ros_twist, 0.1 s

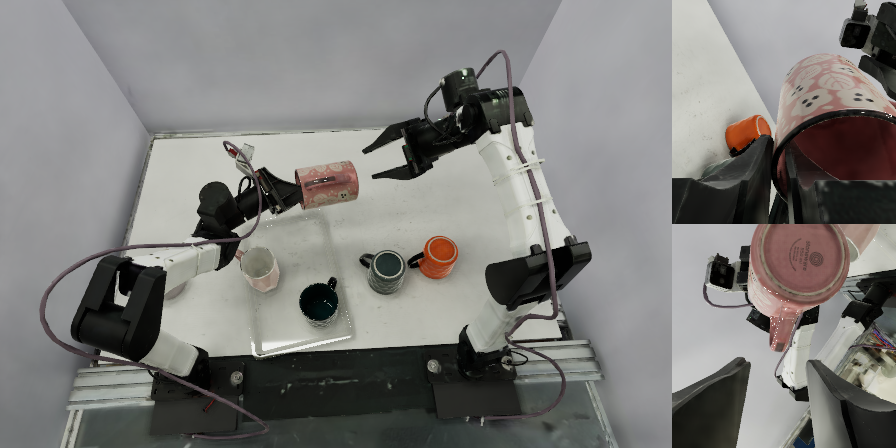R 316 -100 367, 20 74 -64, -75 -31 -59, 40. L 342 40 252, 51 -86 7, -44 -19 88, 8. Camera -139 -7 919, 51 -2 -86, -5 -100 -1

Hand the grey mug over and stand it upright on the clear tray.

right_twist: {linear: {x: -0.007, y: -0.004, z: -0.080}, angular: {x: -0.18, y: -0.32, z: 0.52}}
right_gripper: {position: 0.040}
left_twist: {linear: {x: -0.076, y: 0.046, z: 0.001}, angular: {x: 0.54, y: -0.01, z: -0.12}}
left_gripper: {position: 0.000}
